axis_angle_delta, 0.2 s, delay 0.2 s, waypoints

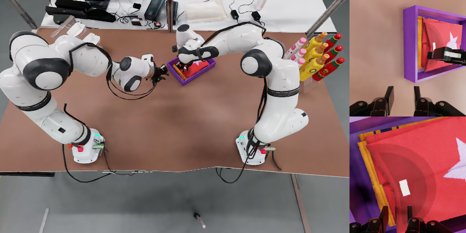R 521 -104 70, -2 -9 -100, 37 -93 8, 31. L 391 35 172, 37 -50 -79, 46 -64 62, 28. Camera -245 -20 1088, 36 -1 -93, 1 -100 1

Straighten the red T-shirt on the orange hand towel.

right position: 1.0 -2.0 9.0; rotation: 0.57 -0.36 0.74 7.2; gripper: 3.0
left position: 0.0 0.0 0.0; rotation: 0.96 0.03 -0.27 0.1; gripper: 2.8
